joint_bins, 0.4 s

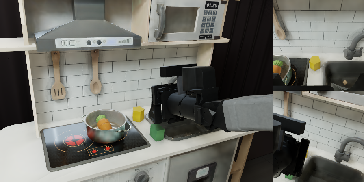R joints 2 70 42 11 2 0, 393 9 74, 95 0 -30, 1 -100 0, 53. Camera -114 342 402, 82 -41 -39, -43 -90 6

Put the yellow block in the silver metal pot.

113 184 189 87 83 104 255
